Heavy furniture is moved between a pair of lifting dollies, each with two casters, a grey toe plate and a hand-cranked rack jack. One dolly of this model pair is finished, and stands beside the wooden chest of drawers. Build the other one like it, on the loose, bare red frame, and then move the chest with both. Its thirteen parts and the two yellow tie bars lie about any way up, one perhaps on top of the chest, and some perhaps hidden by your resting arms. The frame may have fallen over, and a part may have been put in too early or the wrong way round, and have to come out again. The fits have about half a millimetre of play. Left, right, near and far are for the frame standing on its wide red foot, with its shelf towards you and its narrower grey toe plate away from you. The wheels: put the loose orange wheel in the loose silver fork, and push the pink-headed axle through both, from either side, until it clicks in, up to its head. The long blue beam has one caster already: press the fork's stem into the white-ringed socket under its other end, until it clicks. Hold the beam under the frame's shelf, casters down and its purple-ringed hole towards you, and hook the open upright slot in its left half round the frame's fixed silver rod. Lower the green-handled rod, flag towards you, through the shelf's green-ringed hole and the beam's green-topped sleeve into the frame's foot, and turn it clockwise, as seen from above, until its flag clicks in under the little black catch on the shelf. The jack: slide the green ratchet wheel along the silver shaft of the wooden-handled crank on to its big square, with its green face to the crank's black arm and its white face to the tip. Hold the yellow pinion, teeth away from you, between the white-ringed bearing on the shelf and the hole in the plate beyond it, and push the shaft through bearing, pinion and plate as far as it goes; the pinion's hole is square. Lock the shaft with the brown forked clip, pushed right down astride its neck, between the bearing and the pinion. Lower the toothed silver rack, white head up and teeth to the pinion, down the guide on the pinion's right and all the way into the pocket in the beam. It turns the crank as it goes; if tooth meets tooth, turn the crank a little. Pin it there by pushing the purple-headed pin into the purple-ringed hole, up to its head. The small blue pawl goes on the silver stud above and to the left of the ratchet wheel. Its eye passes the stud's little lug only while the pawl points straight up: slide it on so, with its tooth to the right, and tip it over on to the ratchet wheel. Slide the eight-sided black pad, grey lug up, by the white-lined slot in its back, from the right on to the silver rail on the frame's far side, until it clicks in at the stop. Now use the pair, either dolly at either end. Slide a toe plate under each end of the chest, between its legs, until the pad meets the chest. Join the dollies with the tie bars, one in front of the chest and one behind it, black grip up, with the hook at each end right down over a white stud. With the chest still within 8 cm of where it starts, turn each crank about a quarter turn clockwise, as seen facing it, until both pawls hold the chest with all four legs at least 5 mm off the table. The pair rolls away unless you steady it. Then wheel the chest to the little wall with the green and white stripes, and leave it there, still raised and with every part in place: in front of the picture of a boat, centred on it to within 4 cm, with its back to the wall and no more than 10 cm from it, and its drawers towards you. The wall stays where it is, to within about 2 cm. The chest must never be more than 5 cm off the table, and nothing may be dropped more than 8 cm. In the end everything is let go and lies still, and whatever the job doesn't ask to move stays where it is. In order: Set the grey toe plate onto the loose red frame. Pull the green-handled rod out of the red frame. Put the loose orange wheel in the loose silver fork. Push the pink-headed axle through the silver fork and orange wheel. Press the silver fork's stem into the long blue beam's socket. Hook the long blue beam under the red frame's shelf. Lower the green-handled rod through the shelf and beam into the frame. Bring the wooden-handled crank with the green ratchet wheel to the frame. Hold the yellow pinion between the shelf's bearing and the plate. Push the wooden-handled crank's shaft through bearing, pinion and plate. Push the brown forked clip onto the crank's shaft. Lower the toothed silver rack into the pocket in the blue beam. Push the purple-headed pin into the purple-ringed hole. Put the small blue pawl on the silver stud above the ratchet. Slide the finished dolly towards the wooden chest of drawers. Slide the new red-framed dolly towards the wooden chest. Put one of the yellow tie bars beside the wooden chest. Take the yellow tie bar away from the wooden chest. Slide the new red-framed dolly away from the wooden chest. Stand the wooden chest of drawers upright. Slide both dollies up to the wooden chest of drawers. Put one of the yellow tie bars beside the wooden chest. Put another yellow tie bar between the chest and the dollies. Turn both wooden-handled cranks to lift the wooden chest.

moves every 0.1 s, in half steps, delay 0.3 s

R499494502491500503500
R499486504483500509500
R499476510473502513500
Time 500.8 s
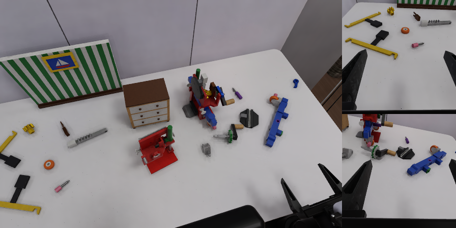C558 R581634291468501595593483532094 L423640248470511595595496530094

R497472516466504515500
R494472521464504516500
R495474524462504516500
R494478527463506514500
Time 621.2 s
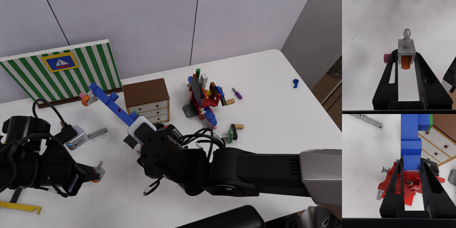C558 R485625308447552567564474572019 L457638289551583522574470439018

R449522475517484492490
R458520479516486494490
R471510485511492499490
R479508486508496500490
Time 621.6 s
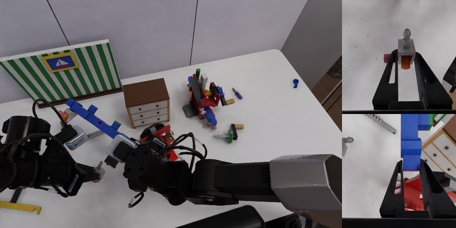C558 R474629303441549564552462577019 L457638289551583522574470439018

R482506484506496500490
R482504482506496500490
R484502485506498500490
R485500487
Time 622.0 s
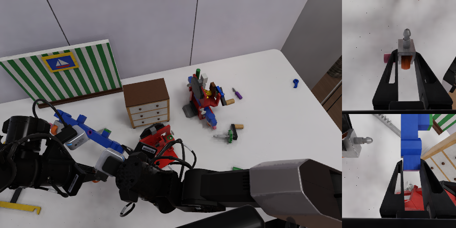C558 R470632301439547564547456577019 L457638289551583522574470439018

R485498487504498501490
R484496489505498504490
R486494490505498504490
R492492491
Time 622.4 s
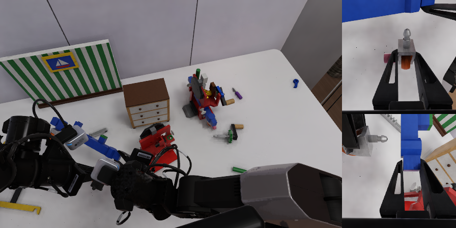C558 R468635299439547564544453576019 L457638289551583522574470439018

R495492494
R497490497
R497490497
R497490497
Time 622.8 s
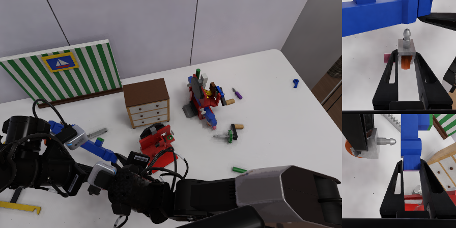C558 R467635298438546564543452576019 L457638289551583522574470439018

R497490497
R497490497
R498492499
R498494499
R500496500
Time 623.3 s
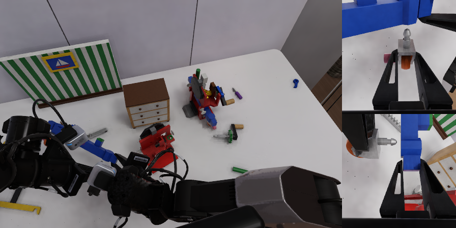C558 R467635297438545564544452576019 L457638289551583522574470439018

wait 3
R498490499496500505490
R495482496493502508490
R495488496494502505490
R495498496
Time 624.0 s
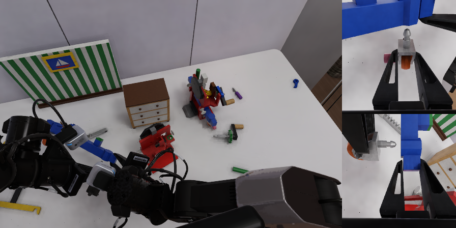C558 R467634297438544564544452576019 L457638289551583522574470439018

R497508497
R499508498
R499508498
R499508498
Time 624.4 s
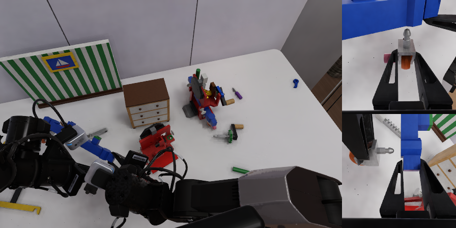C558 R466632297437544564546455576019 L457638289551583522574470439018

R499508498
R500506500
R500504500
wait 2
R501504498
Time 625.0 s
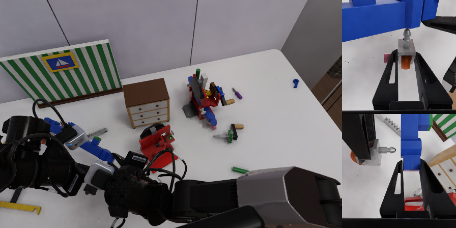C558 R466633297437544564546455576019 L457638289551583522574470439018

R501508496
R498510493
R495512490
R493510488
R493506488
R494504492
R493504489
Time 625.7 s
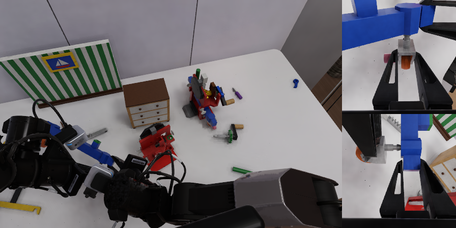C558 R465635295437544564546455577019 L457638289551583522574470439018

R493506489
R494504492
R493506489
R491508487
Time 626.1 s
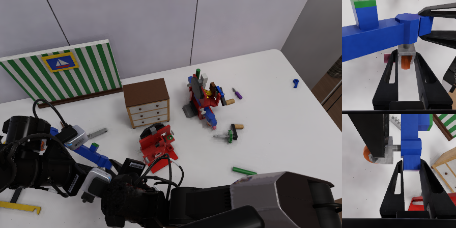C558 R464636293437544564546455577019 L457638289551583522574470439018

R491506487
R494502492
R497502495
R497500495
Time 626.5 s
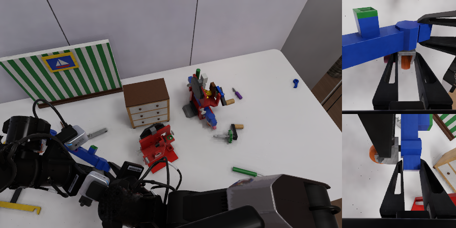C558 R463636292438544564546455576019 L457638289551583521574470439018

R497500497
R497498497
R497498497
R499498498
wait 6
L500500500500500500514
L500500500500500500514
L500500500500500500512
R503500505
R503500505
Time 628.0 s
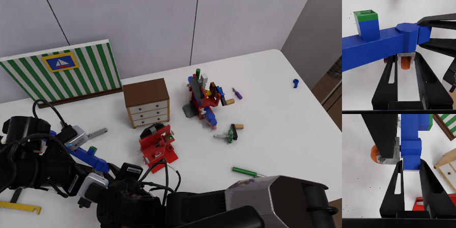C558 R462637291437544564546455577019 L457639289551583522574470439029

R503500505
R501502504
R501500502 L491484495
R501500502 L480468490
R501500502 L483444489506506493515
L489430482510510488515
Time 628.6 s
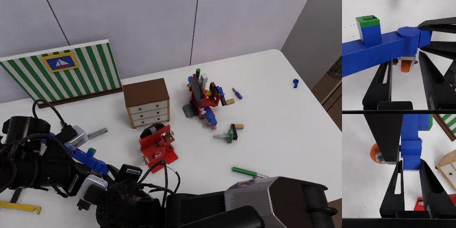C558 R462637291437544564546455577019 L457638288552583521573470439031

L493450488507506492509
L500460492508510486500
L509458490513518479500
R518482518502500499490 L505468497514518475500
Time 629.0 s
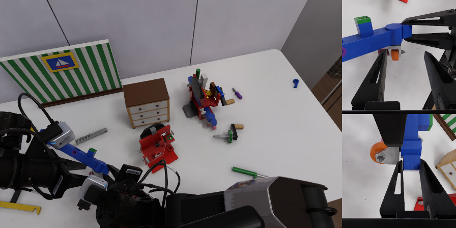C558 R463637291437545564546455577019 L456627286558578522568468434045

R536464534504500499490 L503482503516518474500
R553450547506504500490 L498504508513514479500
R559442549508504500490 L496516507509512484500
R558444542508502500490 L496520505509510484500
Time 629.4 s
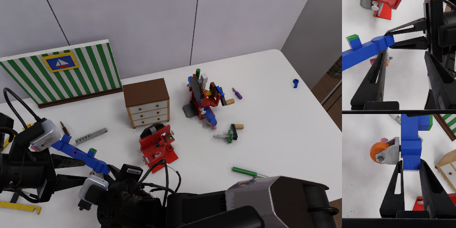C558 R465636293437545563544453577019 L458618285574563522551468420045

R538464526 L495516503503506490500
R543466525504500499490 L494524498507506492500
R551468525506498495490 L495532496512508489500
R567460534508500494490 L493540494512508487500
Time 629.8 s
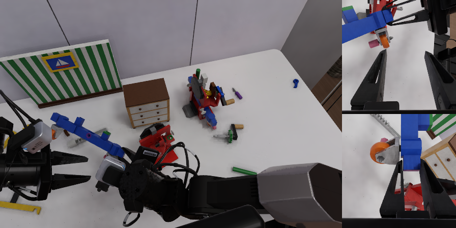C558 R474627301439542567545449573019 L458620286582553520541470414045

R545466524506502500490 L495528496505504491500
R549470517507498498490 L494516498
R559476518509492490490 L496508499
R576470525510494488490 L496506499
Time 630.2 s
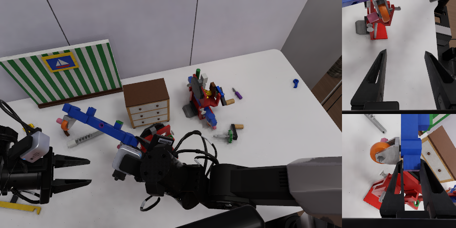C558 R483621305439542568542444572019 L458624285588544520533474409045

R553472518506498495490 L498506499
R552476507509492492490 L498504499
R563486504513484483490 L498504499
R562490508510488486490
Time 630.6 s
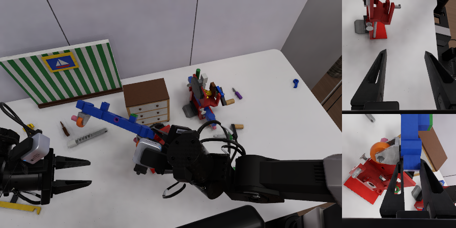C558 R493618308439542567535438570019 L458625285588544520533474409045

R556488502510486488490
R550494492513478483490
R550502488514474479490
R541504487512474481490
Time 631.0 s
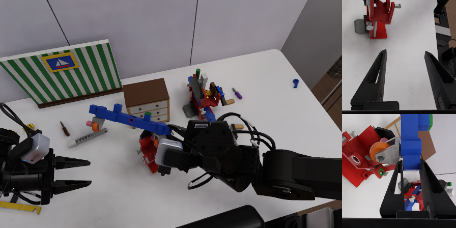C558 R502616308436544563519429568019 L458625285588544520534474410045

R529504486513474483490
R521506485513472483490
R511508483513470485490
R506508485513472485490
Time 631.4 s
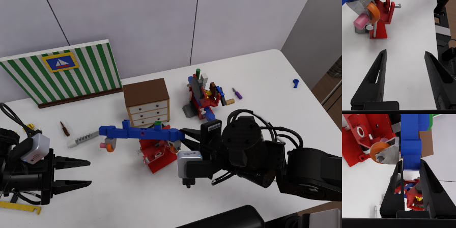C558 R509617306431548554494422562019 L458625285588544520534474410045

R497506489514470487490
R490504493516470488490
R482498499517470492490
R475496499519470493490
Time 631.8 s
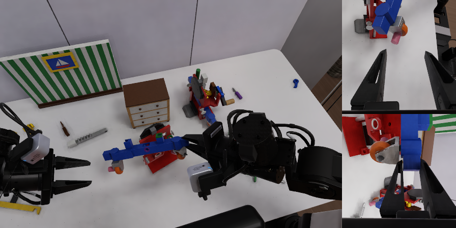C558 R510619302425552542472418550019 L458625285588544520534474410045

R471492508520472496490
R469490512520476497490
R478492512513484500490
R482496511508490500490
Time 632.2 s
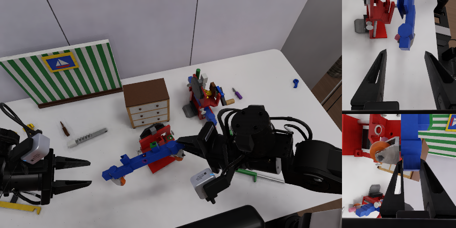C558 R505618301420551532458414530019 L458625285588544520534474410045

R484494512508492500490
R484494512508492500490
R486494511508492502490
R486494511508494502490
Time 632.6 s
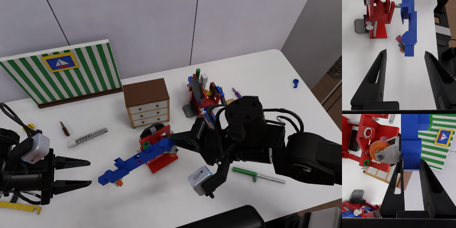C558 R502616303417548528456412519019 L458625285588544520534474410045

R486494511508494500490
R489496509506494500490
R494498507
R499500504
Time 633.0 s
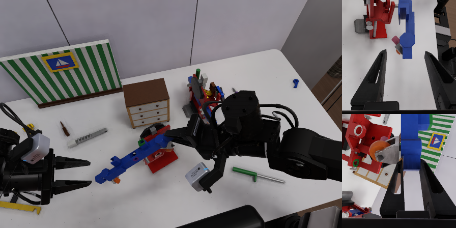C558 R499615304415546527455411511019 L458625285588544520534474410045

hold
hold
L513508500499502502494
L523516499498502501494
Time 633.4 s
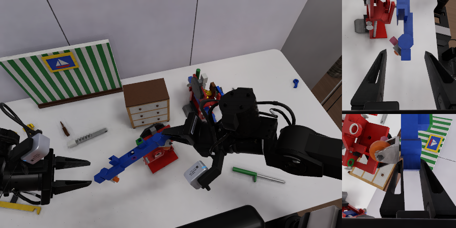C558 R498615305415546526455411509019 L458625285588544520534474410045

L528516496
L525512495
L516504496
L513502498
L513504500
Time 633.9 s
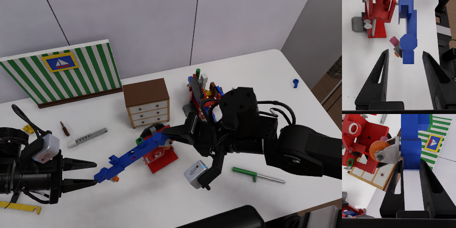C558 R499615305415546526455411509019 L462629286587545519534472410040

L517506499
L517504499
L517504499
L511502499
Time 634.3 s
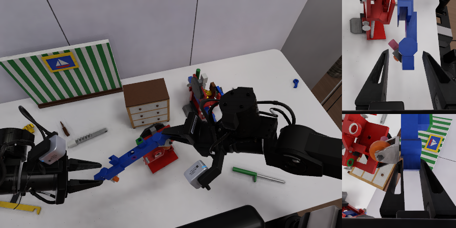C558 R498615305415546526455411510019 L464630286587545519534472410040

L507500498
L502498499
L503498497500502500460
L503498497500500500460
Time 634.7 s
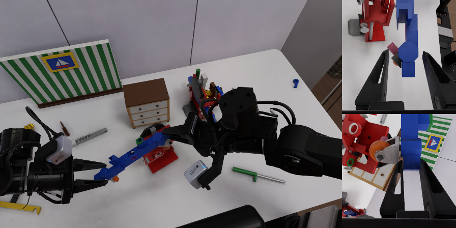C558 R498615305415546526455411510019 L466631286587545519534472410040

L502498499500500500474
L502498499500500500479
L502498499500502500479
L502498499500502500479
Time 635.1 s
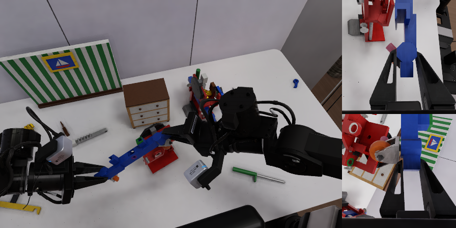C558 R499615305415546526455411509019 L466631286587545519534472410022

hold
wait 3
R500500500500500500514
R500500500500500500510
R499500502500500500508
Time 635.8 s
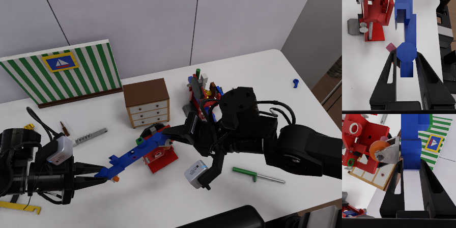C558 R499615305415546526455411510019 L466631286587545519534472410022

R500504500 L497498503
R500504500 L497498503
R501504498 L497498503
R512498495
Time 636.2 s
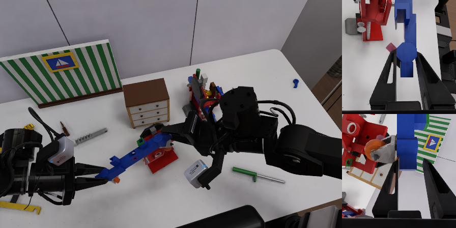C558 R498614305415545526456411509029 L466631286587546518533472410022

R523492492
R528488490
R521490494
R518494495
R516496496
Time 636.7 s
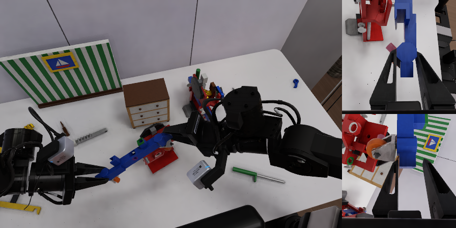C558 R501612304415545526456411509029 L466631286587545517533472410022

R518496497
R518496495
R518496495
R516498494
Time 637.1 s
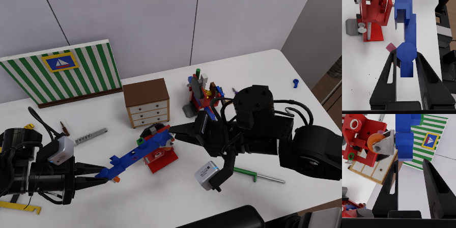C558 R503611303414544526456410509029 L466631286587545518533472410022

R511502499
R506504500
R504508499
R502508499
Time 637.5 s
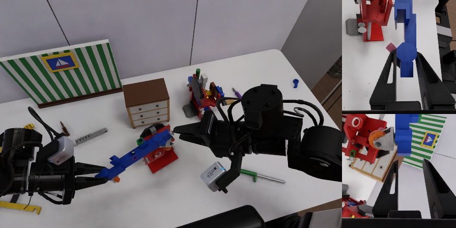C558 R505609303414544526457410509029 L466631286587545518533472410022

R502506499
R502506499
R502504499
hold
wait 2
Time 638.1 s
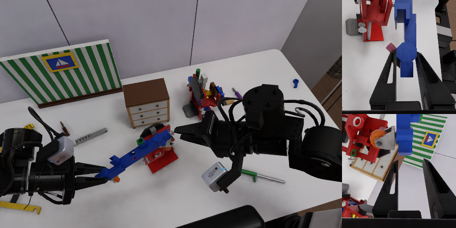C558 R506610302414545526456411509029 L466631286587545518533472410022

R506510500495508496510
R513518500490516493510
R521526498484524489506
R525528495483526487500
R529534494481528486500 L512504481502502509490
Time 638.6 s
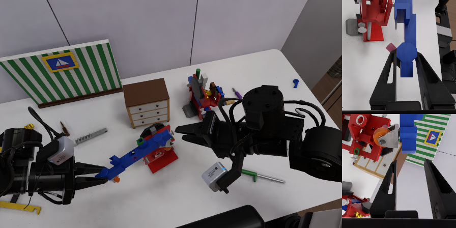C558 R507612303417548530454412515038 L466631286587545518533472410022

R528538496479528486500 L526508462504506516490
R528536498479528486500 L539518445506510523490
R528534498480528484500 L540528441506510529490
R513518498488516490500 L526518460505506518490
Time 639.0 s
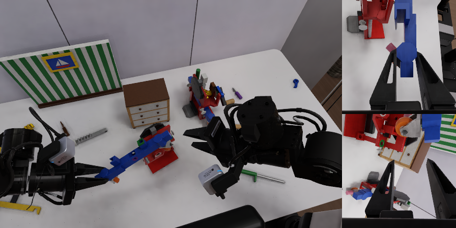C558 R514619303430560538451421536038 L468632284585550517534474410022

R513522498488516490500 L523526478505502518490
R521530500483524489500 L526546491504498528490
R524534497481526486500 L536556504504498530490
R521532498481524486500 L539556522505494525490
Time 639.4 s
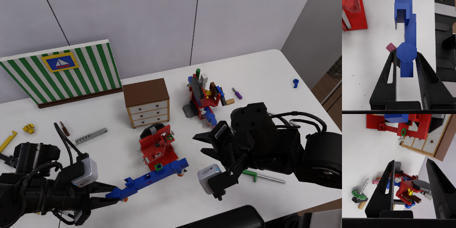C558 R519624303441569542453429552038 L473638277575564517536481409022

R515524498486518490500 L532546526505494518490
R516524503488518490500 L537542532505494512490
R520526504487522488500 L542540540507490511490
R518524503487520488500 L544534542510490509490
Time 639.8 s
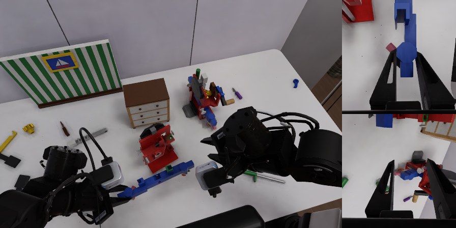C558 R524630303455579541458440568038 L479647280562575522542492410022

R520528502485522487500 L528524546507492504490
R526534504481528486500 L513516554506492502490
R529538502478530483500 L506508542506494502490
R529538502478530483500 L502502521
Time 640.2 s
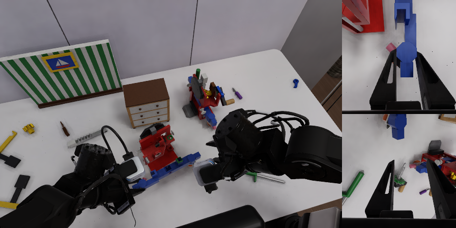C558 R529635302466586539465450579038 L485654287555578529548498413022

R527538502480532484500 L503500505
R529538502480532484500 L503496505
R529538502478530483500 L503496505
R529538502478530483500 L501498504
